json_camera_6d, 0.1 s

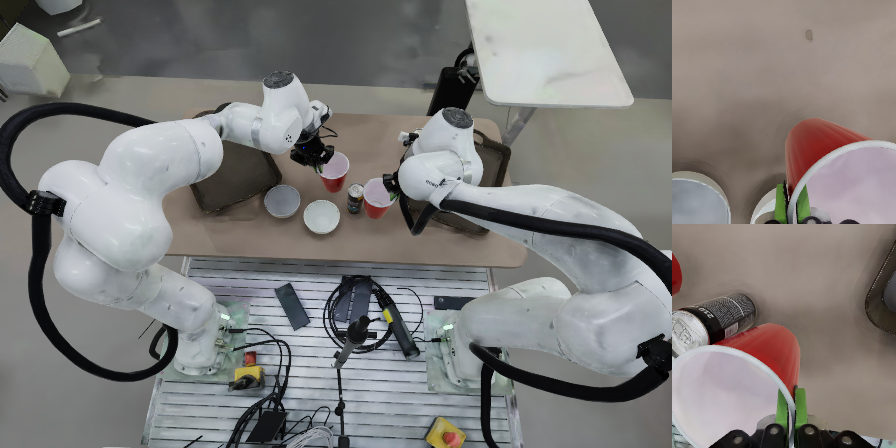R 170 -83 1057, -24 41 88, 97 14 20, 6. L -53 -169 1099, 21 44 87, 98 -6 -21, 5. Camera 1062, 2 -44 -90
{"right": {"position": [0.170, -0.083, 1.057], "rotation": [0.040, -0.899, 0.436, 0.970, 0.140, 0.199], "gripper": 0.006}, "left": {"position": [-0.053, -0.169, 1.099], "rotation": [0.041, -0.897, 0.441, 0.976, -0.058, -0.208], "gripper": 0.005}}

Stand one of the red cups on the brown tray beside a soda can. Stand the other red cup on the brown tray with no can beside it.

{"right": {"position": [0.173, -0.085, 1.058], "rotation": [0.039, -0.898, 0.437, 0.970, 0.139, 0.198], "gripper": 0.005}, "left": {"position": [-0.057, -0.171, 1.099], "rotation": [0.041, -0.897, 0.441, 0.977, -0.058, -0.208], "gripper": 0.006}}
